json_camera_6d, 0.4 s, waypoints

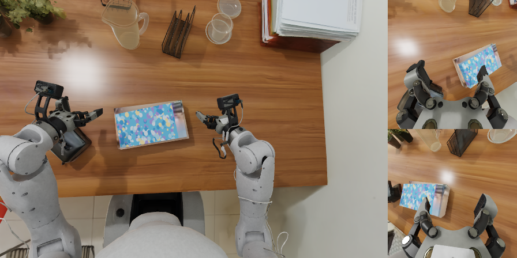R 59 -76 775, -51 -65 57, 85 -29 44, 111. L -355 -74 698, 28 -55 78, 96 22 -19, 110. Camera 921, 16 -9 -98
{"right": {"position": [0.059, -0.076, 0.775], "rotation": [0.116, -0.704, -0.701, 0.851, -0.293, 0.436], "gripper": 0.111}, "left": {"position": [-0.355, -0.074, 0.698], "rotation": [0.063, -0.805, -0.590, 0.957, 0.217, -0.193], "gripper": 0.110}}

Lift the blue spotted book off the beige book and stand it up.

{"right": {"position": [-0.028, -0.074, 0.768], "rotation": [-0.037, -0.904, -0.426, 0.648, -0.346, 0.679], "gripper": 0.110}, "left": {"position": [-0.286, -0.045, 0.722], "rotation": [-0.078, -0.911, -0.406, 0.901, 0.110, -0.419], "gripper": 0.110}}
